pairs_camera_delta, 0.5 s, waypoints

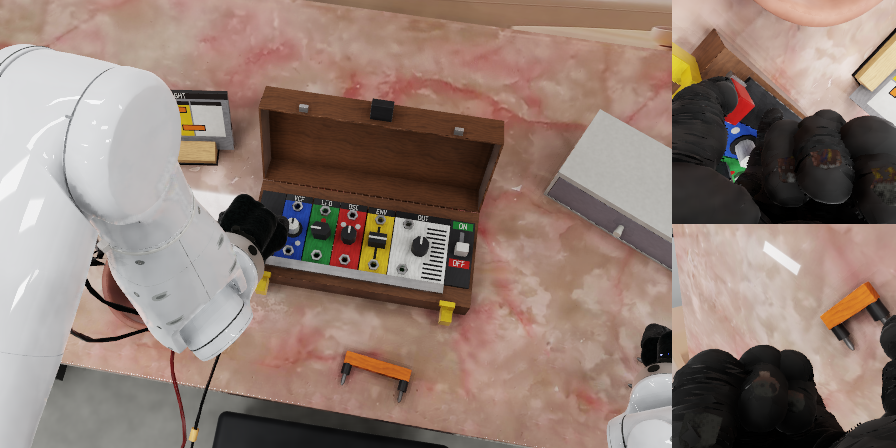R 457 203 879, 23 47 85, -46 82 -33, 68, tips -12 -104 205, -9 -192 204, 8 -122 129, 21 -120 123, 31 -118 111. L -120 32 945, 0 38 92, 16 -91 38, 34, tips -11 119 190, -10 168 192, -1 122 126, 9 123 120, 18 125 101. Camera 957, 0 -38 -93

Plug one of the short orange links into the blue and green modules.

R: position x=-1 y=+13 z=+33 rotation rx=-0.5 ry=-0.3 rz=-0.5 grip=-1 thumb thumb_x=+0 thumb_y=+0 thumb_z=+0 index index_x=+0 index_y=+0 index_z=+0 ring ring_x=+0 ring_y=+0 ring_z=+0 | L: position x=+0 y=-3 z=+0 rotation rx=+0.5 ry=+0.0 rz=+0.1 grip=+1 thumb thumb_x=+0 thumb_y=+0 thumb_z=+0 index index_x=+0 index_y=-1 index_z=+0 little little_x=+0 little_y=+0 little_z=+0
